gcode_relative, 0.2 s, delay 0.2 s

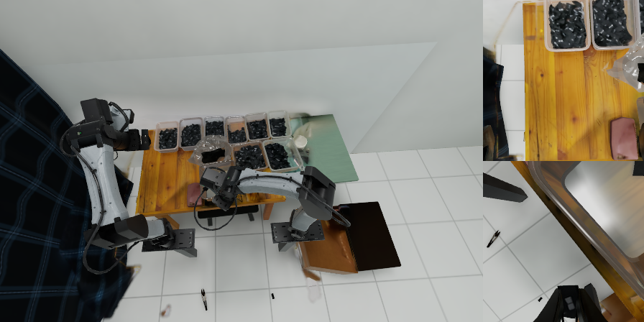R 118 26 580, 8 21 -97, 81 -58 -6, 12. L 275 316 799, 51 3 -86, 2 -100 -3, 98. Camera -178 -47 1428, 49 -1 -87, -6 -100 -2

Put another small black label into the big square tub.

T1 G91 G1 X30.9 Y7.3 Z-12.0 A-2.3 B0.3 C-1.0 S5.8
